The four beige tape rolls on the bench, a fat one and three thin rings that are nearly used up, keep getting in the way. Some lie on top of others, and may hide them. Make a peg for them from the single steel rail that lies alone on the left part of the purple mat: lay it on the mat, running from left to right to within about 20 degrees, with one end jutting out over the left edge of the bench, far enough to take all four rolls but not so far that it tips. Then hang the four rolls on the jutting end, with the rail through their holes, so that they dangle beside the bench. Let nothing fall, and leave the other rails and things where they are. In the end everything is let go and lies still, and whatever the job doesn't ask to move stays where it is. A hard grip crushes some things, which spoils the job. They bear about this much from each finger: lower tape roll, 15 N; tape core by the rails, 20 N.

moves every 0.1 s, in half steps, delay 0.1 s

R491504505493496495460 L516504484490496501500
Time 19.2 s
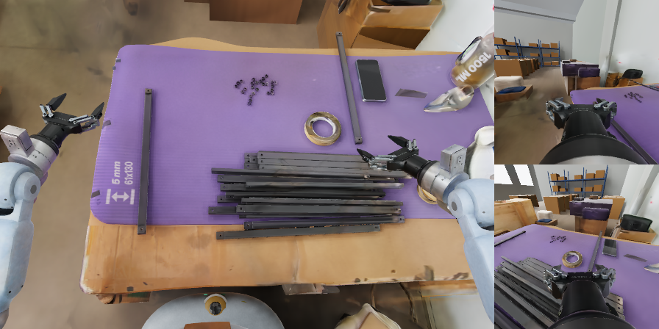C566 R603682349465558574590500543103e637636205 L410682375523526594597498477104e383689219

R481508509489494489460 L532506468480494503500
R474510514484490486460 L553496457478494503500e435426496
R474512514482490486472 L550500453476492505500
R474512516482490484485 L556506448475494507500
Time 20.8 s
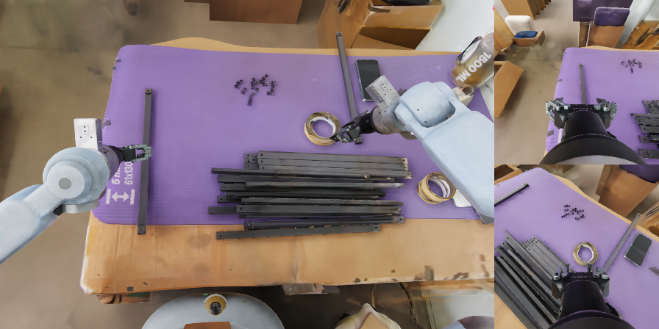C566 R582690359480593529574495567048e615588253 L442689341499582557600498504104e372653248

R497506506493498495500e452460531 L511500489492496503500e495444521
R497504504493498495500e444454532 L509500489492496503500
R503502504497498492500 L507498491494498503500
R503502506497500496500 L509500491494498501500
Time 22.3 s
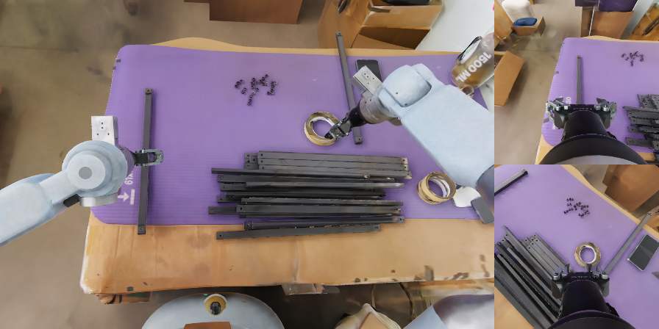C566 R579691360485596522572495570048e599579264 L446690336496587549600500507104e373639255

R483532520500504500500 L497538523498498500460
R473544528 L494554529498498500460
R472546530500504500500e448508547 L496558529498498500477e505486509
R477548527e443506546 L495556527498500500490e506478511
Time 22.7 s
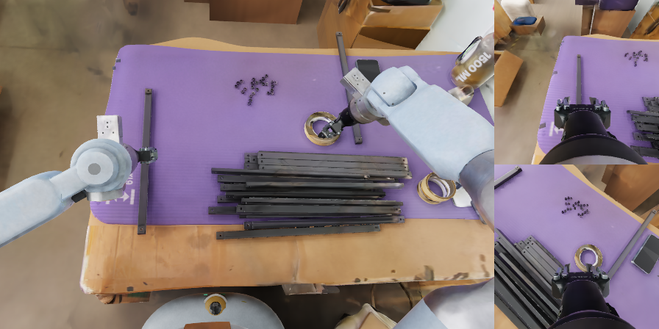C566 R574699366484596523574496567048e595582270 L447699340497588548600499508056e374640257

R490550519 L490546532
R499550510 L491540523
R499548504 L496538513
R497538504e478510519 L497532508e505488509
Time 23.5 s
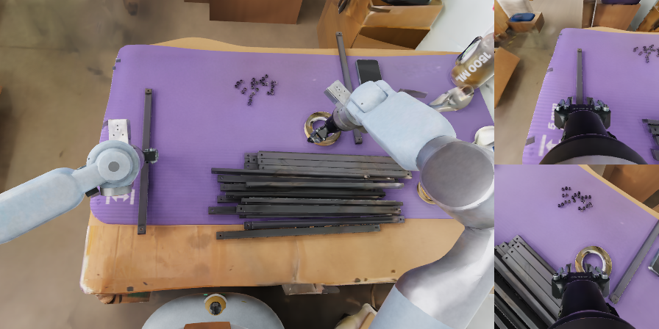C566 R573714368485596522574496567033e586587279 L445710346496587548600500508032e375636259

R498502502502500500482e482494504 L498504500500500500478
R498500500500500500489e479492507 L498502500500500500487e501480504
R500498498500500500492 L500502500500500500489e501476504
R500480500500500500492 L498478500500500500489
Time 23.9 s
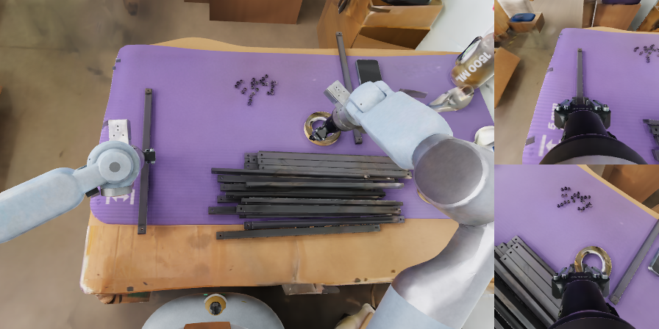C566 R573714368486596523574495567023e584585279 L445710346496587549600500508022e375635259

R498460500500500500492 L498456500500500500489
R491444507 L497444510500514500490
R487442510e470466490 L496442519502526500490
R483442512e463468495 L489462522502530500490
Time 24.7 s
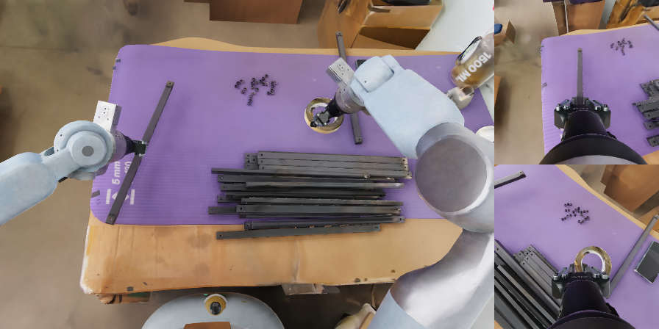C566 R569695371486596522574496567023e577577276 L446702350515588545596499471022e372620254

R495488507e476492503 L473492522501532504490
Re476494503 L471494522501532504490
L473494522501532504490
L476496519500532502490
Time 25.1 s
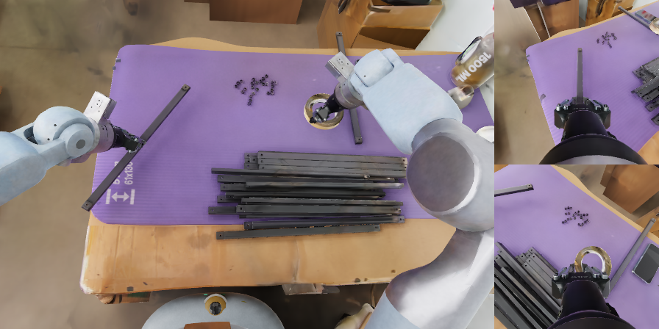C566 R568694372486596523574495567023e575576276 L444702353524589539584501446022e376604255

R498496502 L479494521500532500490
R498496502 L481496521500532500490e528462516
L483496522500534500490e539452523
L477494521501534504490
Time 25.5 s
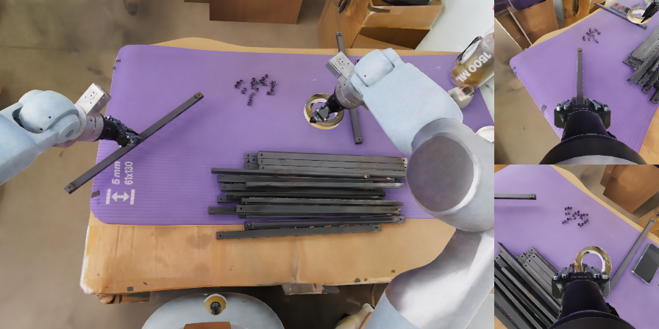C566 R568693372486596523574495567023e574576276 L443703356535589530566500425022e381600258

Re486498502 L473492524502532502490
Re484496502 L479494521502534500490
L477496521500532502490e532492532
L477496521500532502490e535498536
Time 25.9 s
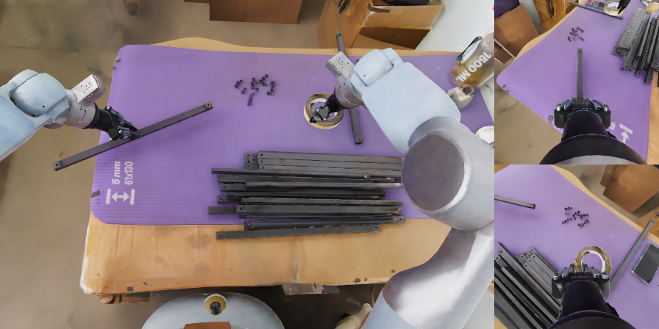C566 R568693372486596523574495567023e573575277 L441703359541589521545500411022e387598264

L477494521500534502490
L478494515500518502490
L478494515501514504490
L483492512500524502490
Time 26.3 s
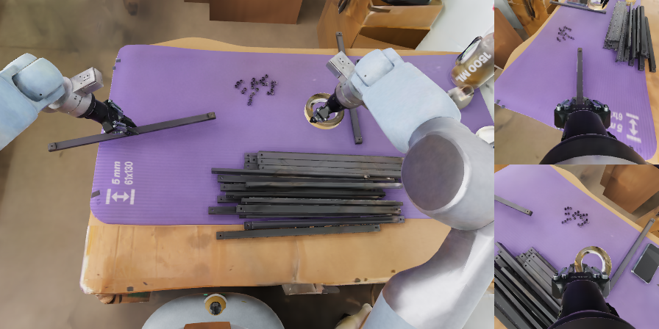C566 R568693372486596523574495567023e573575277 L439703361544589512527500404022e392600271

L484492516502522502490
L480492517502520502490
L482490515500524502490
L484490514500518502490
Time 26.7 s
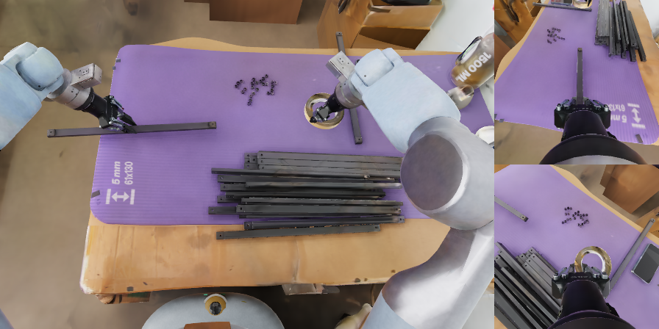C566 R568693372486596523574495567023e572575277 L438704363545589504509500400022e396603275

L485488512
L487488506
L490488501
L490488499
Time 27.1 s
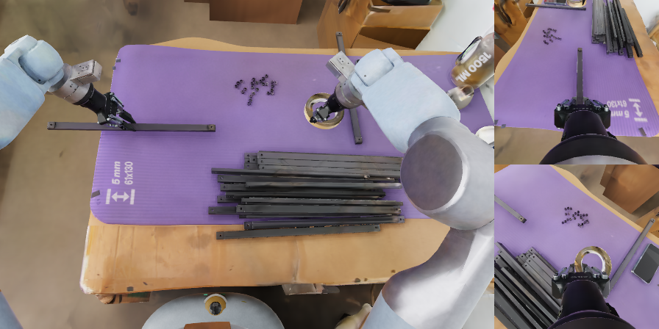C566 R568693372486596523574495567023e572575277 L438704365545589503507500400022e399605278

L490488501
L494490501
L496494501
L498496500
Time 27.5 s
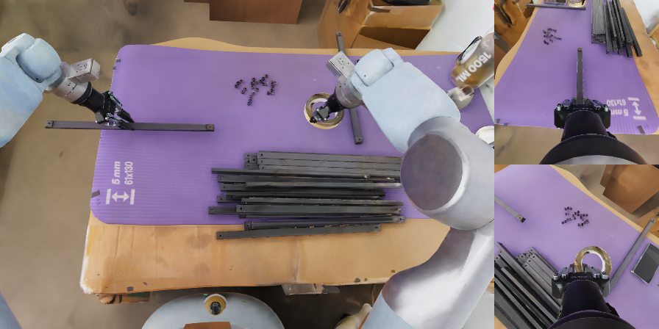C566 R568693372486596523574495567023e572575276 L437703365544590503506500400022e399604277

hold
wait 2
R487498492504496501490 L500516500
R474496483508492503490 L500532500
R460498471511488505490 L500536498
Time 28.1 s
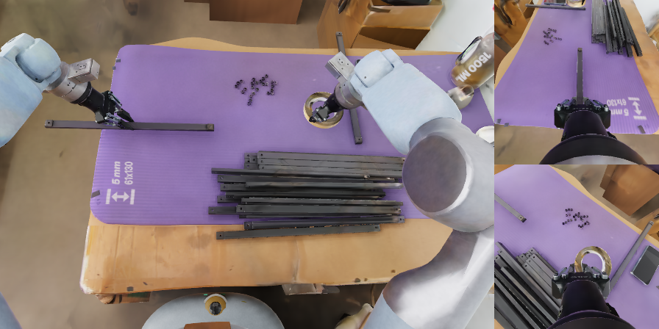C566 R566692371484595526572493569023e573573274 L437705365545589503506501400022e399605278

R455498468511486507490 L500528498
R453498464511486507490 L498520502
R455498466513486504490e534482465 L498520502
R453498464513484504490e536484465 L498512500
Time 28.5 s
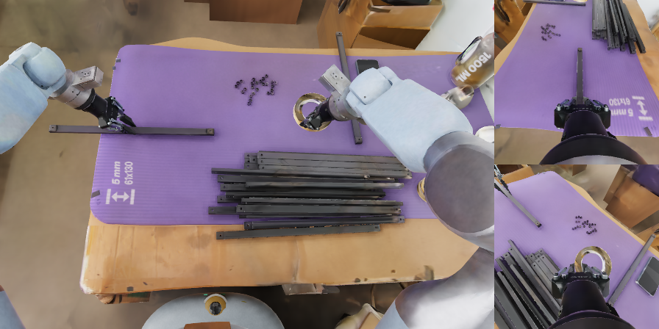C566 R557691366479592534565488575023e576568268 L437710365545589503506500400022e399607278

R451498464513484506490 L500504500
R453498464513486506490 L500504500500498500526
R453498464513486506490 L500504500500500500526
R453498464513484506490 L500504498500500500520
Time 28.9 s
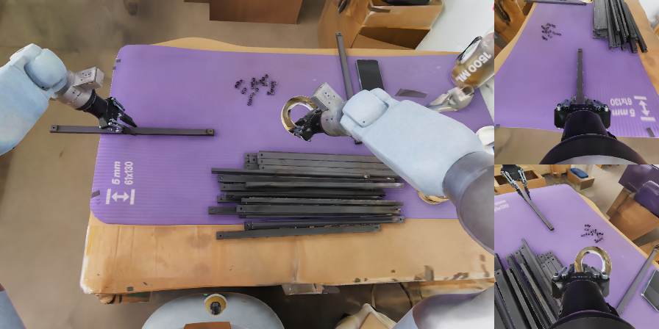C566 R548690360471586541558482580023e581565262 L437710365545589503506501400041e399608279

R453496466513484506490 L498502498500500500506
R455498466513486504490 L496478499
R453496466513486504490 L494454499
R453496464513484506490 L498434498500496498500
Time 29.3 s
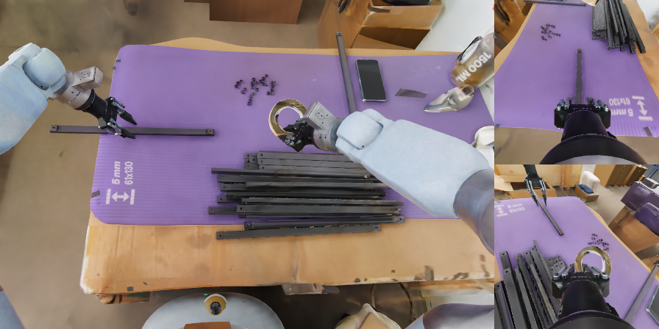C566 R539688355463580547550475583023e585564258 L436706364545589503506500400046e398606277

R455496466513484506490e526504484 L503430494499494496500
R455498466513484506490e525506489 L518434482497490490500
R451496468515484506490 L531440472494484485500
R453496466515486504490 L541454462493480479500
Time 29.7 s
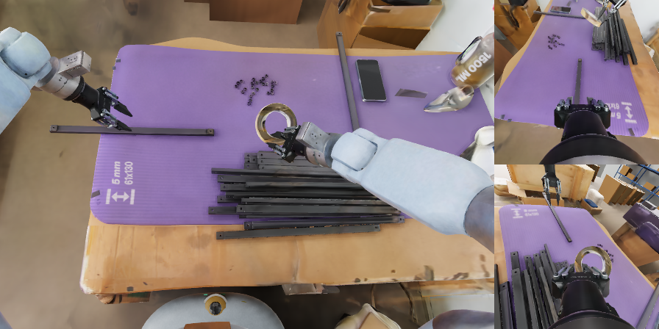C566 R530687349454573551541467585023e588564256 L439693361550586505515497401046e394600271

R453496466513486504490 L547464458493478475500
R453496466513484506490 L550470451491478475500
R455496468513484506490e518510500 L552470451489476475500
R455498466513486506490 L554466453491476475500e444518443
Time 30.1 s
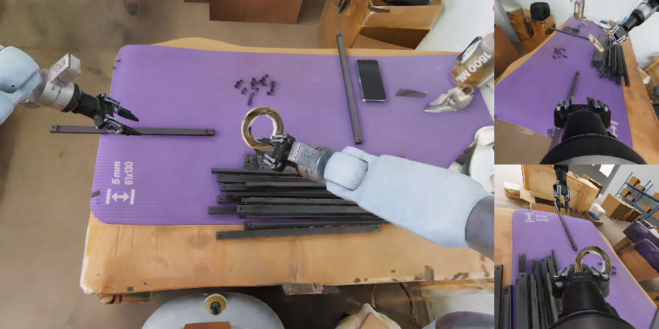C566 R522685344446566553533459585023e589564255 L448686353564576510532486406046e384599261

R453498466513486506490 L554468453491476475500e442524441
R453498464513484504490 L558466450490476473500
R455498466513484504490 L556468448490478473500
R455498466513486506490 L554468449490478473500
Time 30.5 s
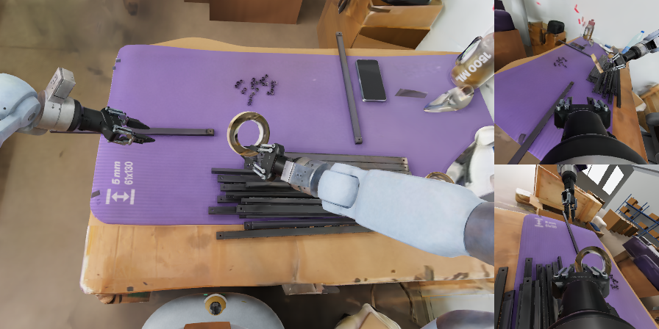C566 R513684338438558554525450583023e591566257 L458679345574564519546473415046e374603249

R455498468513486506490e512518515 L552470451491476475500
R453498466511484507490e512518515 L554468449491476475500
R455496468511486507490 L554468449491478475500
R473500479506492503490 L536482465494490487500
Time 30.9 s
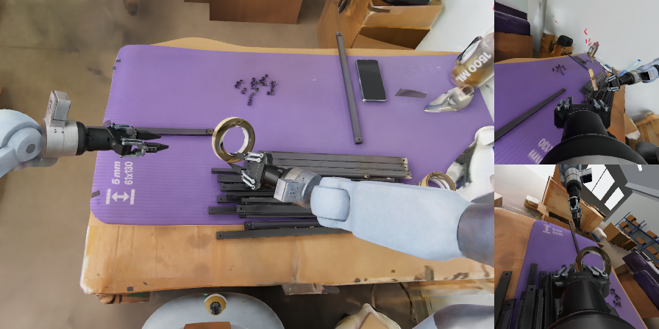C566 R504682332431549552519443580023e591569259 L468673336580552531555458428046e367608238

R475500479504494501490 L530484470496492488500
R473496481508492503490 L529480476496486486500
R471500478506490503490 L530484470494488487500e490506473
R482502484504494501490 L523486477497492490500e496498482
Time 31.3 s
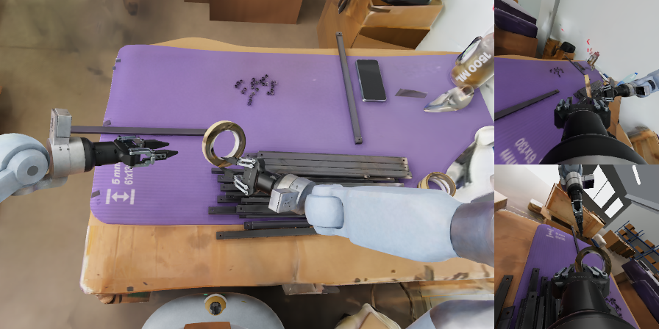C566 R499682329427546551516439578023e591570261 L474670331582545536556450434046e364611232

R484500488504496501490 L516492482497494492500
R486500488502496502490e509510505 L514492486497494492500
R487502490502496502490e509510505 L515492488497494494500
R489500491 L513494488499494496500
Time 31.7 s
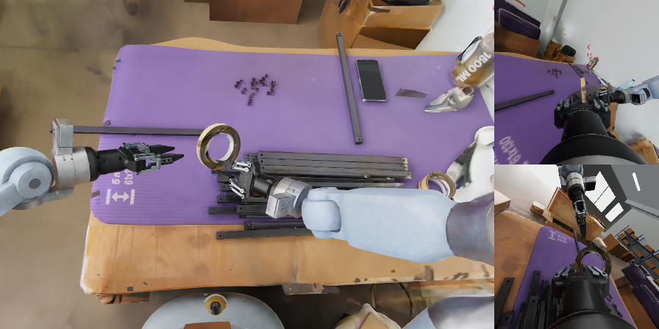C566 R497681328425544550515437576023e591571262 L476668329582542539557446438046e363612229

R491500491502496502490 L513492488499496494500
R489500491 L513492488497496494500
R491500493502498502490 L511494491497494496500
R493500495 L507494493
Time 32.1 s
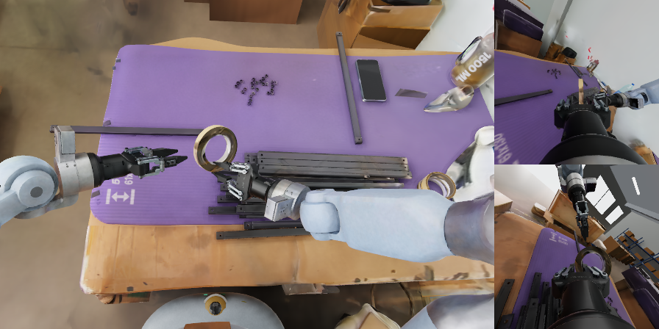C566 R495681327424542550514436575023e592572263 L479667327582540541558444441046e362613228

R495502495 L503496496
R497502496
R497502496
R497502496
R497502496
hold
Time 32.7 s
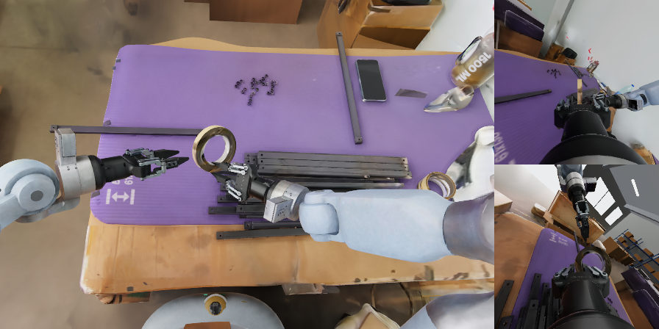C566 R495681326424542550514436575023e592572263 L479667326582540542558443441046e362613228

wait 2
L513506504
L524512511
L530518510
L524516511
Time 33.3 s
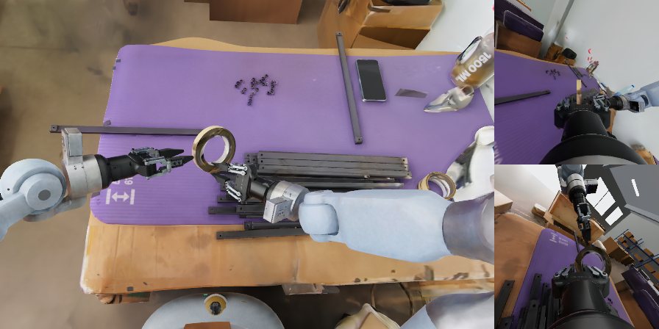C566 R495681326424542550514436575023e592573264 L483668328582539542557443441046e364611231

L517514510
L513512510
L511510509
L511510509
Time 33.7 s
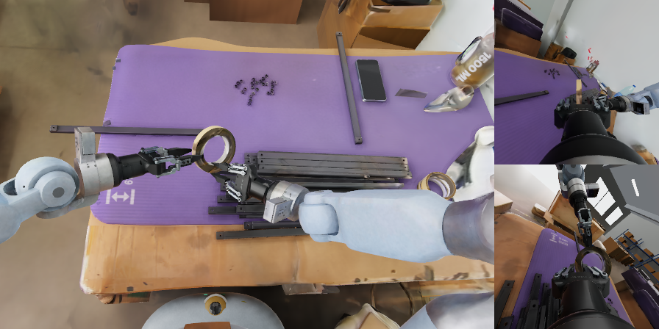C566 R495681326424542550514436575023e592573264 L487670330582539542557443441046e366609236

L509510509
L507508507
L505506505498498500477
L503504504498498500477
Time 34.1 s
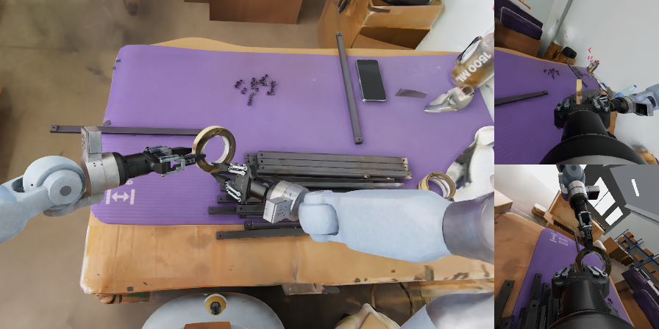C566 R495681326424542550514436575023e592573264 L488671331582540542558443441040e367608239

L502504502500500500471
L502504502500500500483
L502504502500500500490
L502502500500500500494
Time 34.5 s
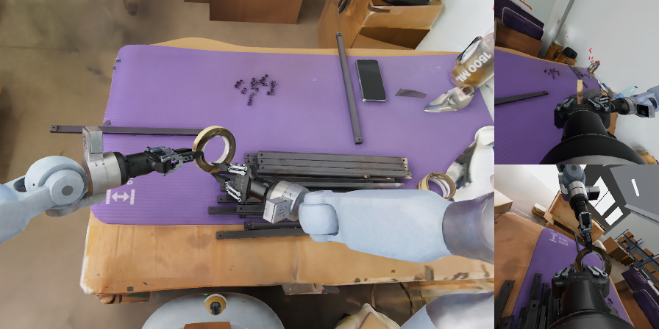C566 R495681326424542550514436575023e592573264 L489671331582539542558443442017e367608239

L502502500500500502494
L500502500500500502494
L500502500500500500504
hold
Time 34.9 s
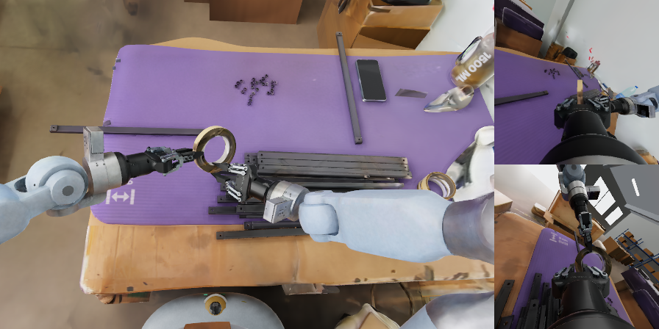C566 R495681326424542550514436575023e592573263 L489671331581540542558443442017e367608240

hold
R500498500500500500526
R502496498500500500526
R518486485500500500520
R535476475498502498506
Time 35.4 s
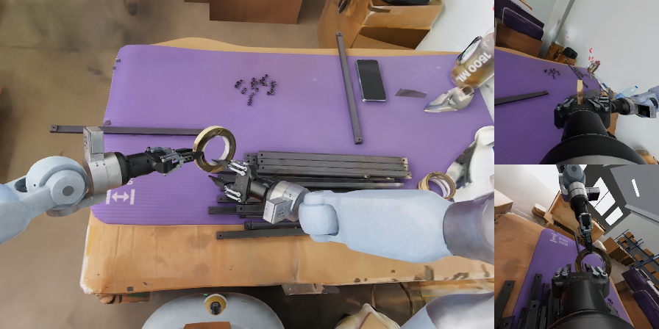C566 R495680325424542549513436575046e593571260 L489671331581540542558443442017e367608240

R553476477496506499540
R562478480496508499540
R569492489492510497540 L477498497
R570498495490512497527e536494437 L455494492
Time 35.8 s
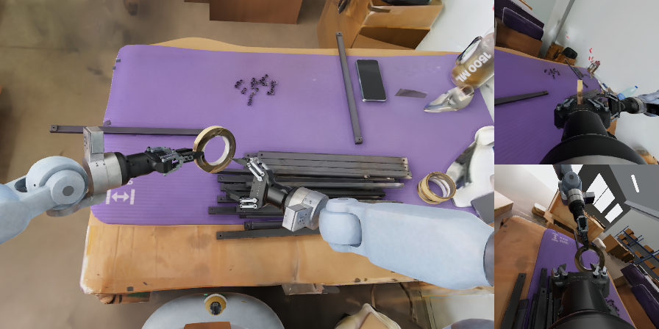C566 R507676320426545550516439578087e599567249 L488671330582540542558443441017e366609237

R575502502490514497515e536498439 L437492498501494504500
R575502502490516497506 L432494503501492508500
R575502504489516495500 L432498503501490508500
R573504503489514495500 L432502505501488510500e481538444
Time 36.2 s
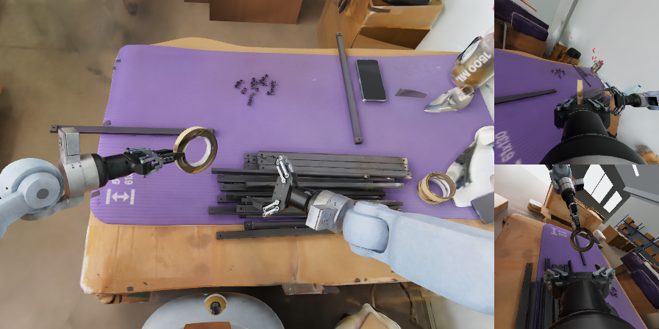C566 R522677320432551553522446581102e604565237 L474671330578543546563446444017e362614227

R573504504489514495500e516496452 L434504505502488512500
R575502506490516497500e516496452 L436502506503488510500
R577500506492516497500 L434502507501488510500
R577504504489516495500 L434504505501488510500
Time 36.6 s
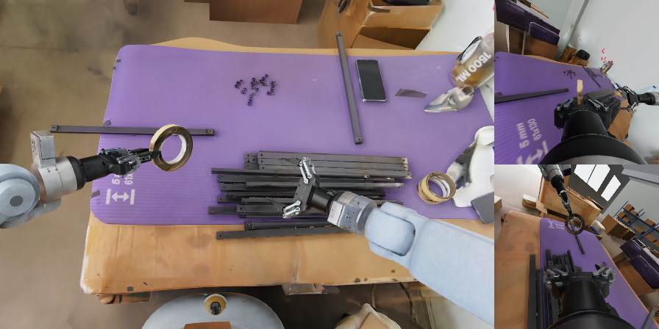C566 R536678319439557555529452583102e605563229 L460673331569549553572452450017e359621217

R577504504489516495500 L434502507502488512500
R577502506489516495500 L434504507502486512500
R577502506489516495500e498494470 L434500507504486512500
R577502506489516495500e500496472 L434502505501488510500
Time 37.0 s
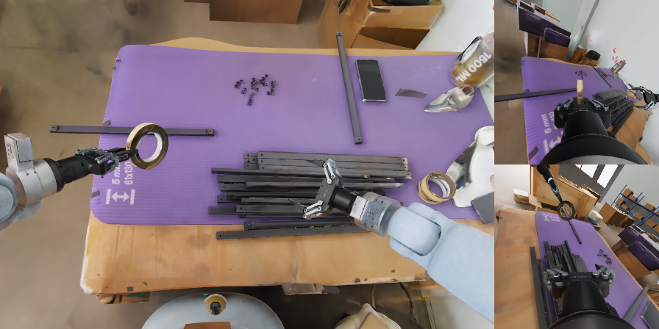C566 R550679319446564555536458583102e603561223 L445675333559555559581459457017e358627209

R577502504490516497500 L434502507501488510500
R577504504489516495500 L431502509504486512500
R579504504487516496500 L431502509504486512500
R579502504487516496500 L433502509502486512500
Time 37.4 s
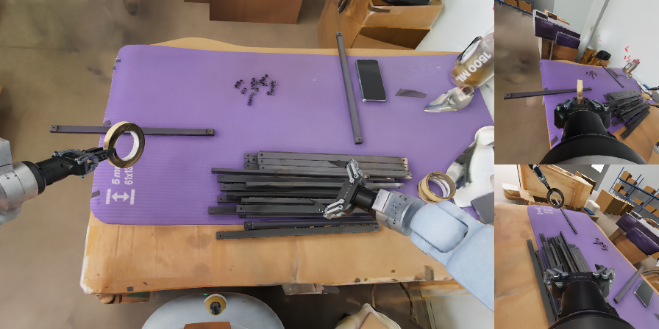C566 R564680319453569554544465583102e602559219 L432676334549559565587467464017e358632202

R581502505489518493500 L431502509502486512500
R579504504489516495500 L428502507502488512500
R577504502487516496500e503500494 L428504507501486510500
R581504503487518496500 L428508507501486510500
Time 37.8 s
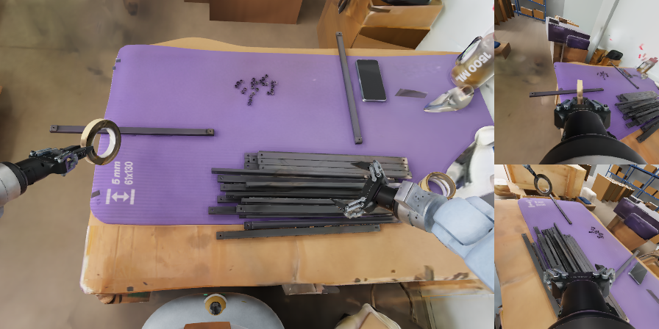C566 R579681319461576552552471580102e600558218 L417677335537562570593475472017e359635198

R577500504489516495500 L428510505502486512500
R579502502489516495500 L428510505500486512500
R579504502487516496500 L428508505500486512500
R579506500487516496500 L426508506500486512500
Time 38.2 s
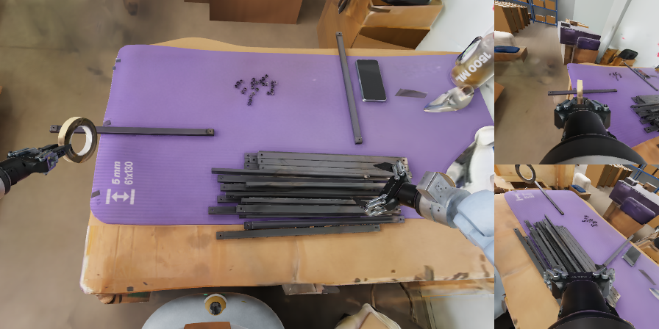C566 R594681319468581549560477577102e600558219 L403679337525564573597484481017e359635195

R579504502487516496500 L428510503502486512500
R579504500487516496500 L426510504502486512500
R581504501489516495500 L428508505501486510500
R579504500487516496500 L428506505500486512500
